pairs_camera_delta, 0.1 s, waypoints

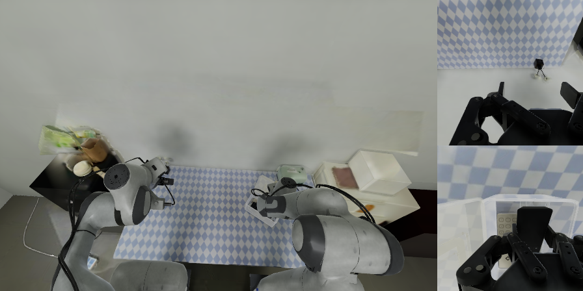R 308 400 1049, -3 68 73, -57 59 -57, 46. L -266 163 802, 1 24 97, -100 -7 3, 88. Camera 1104, 2 -68 -74

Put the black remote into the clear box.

R: position x=+1 y=-2 z=+13 rotation rx=+0.4 ry=+0.3 rz=-0.3 grip=+10
